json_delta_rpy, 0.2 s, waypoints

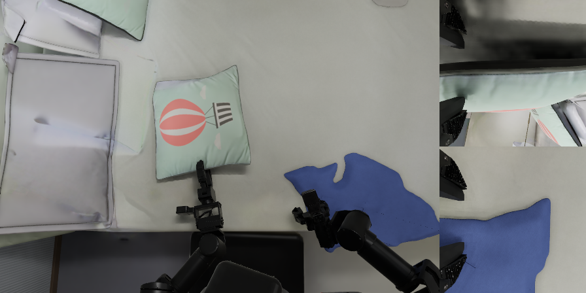R 270 -243 39, 31 4 -95, 34 -94 7, 58. L 432 179 59, 94 17 -28, 25 16 95, 66. Camera 304 1 1337, 16 9 -98, 2 -100 -8

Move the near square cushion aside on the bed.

{"right": {"position": {"x": 0.1, "y": -0.2, "z": -0.4}}, "left": {"position": {"x": 1.9, "y": 0.0, "z": -0.1}, "rotation": {"roll": 0.2, "pitch": 0.1, "yaw": -0.2}}}
